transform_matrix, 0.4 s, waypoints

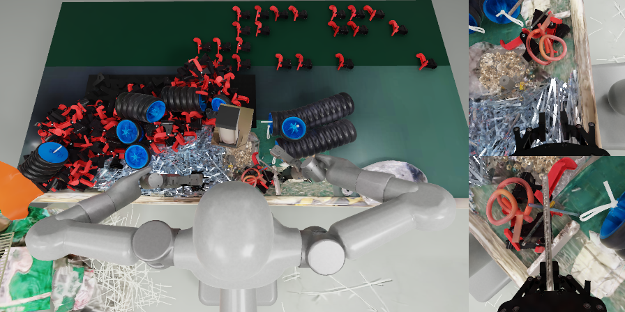R 300 -194 136, 14 33 -93, 77 -63 -10, 8. L 265 148 163, 16 -72 -68, -99 -7 -16, 20. Camera 31 0 1281, 30 2 -95, 1 -100 -1
right matrix: 0.621 0.771 0.145 0.300 0.703 -0.629 0.332 -0.194 0.347 -0.104 -0.932 0.136; gripper: 0.008
left matrix: -0.066 -0.985 0.157 0.265 -0.695 -0.067 -0.716 0.148 0.716 -0.156 -0.681 0.163; gripper: 0.020

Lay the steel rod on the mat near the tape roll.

right matrix: 0.285 0.880 0.380 0.372 0.843 -0.419 0.337 -0.272 0.456 0.225 -0.861 0.171; gripper: 0.000
left matrix: -0.068 -0.985 0.156 0.265 -0.696 -0.066 -0.715 0.148 0.715 -0.157 -0.681 0.163; gripper: 0.021
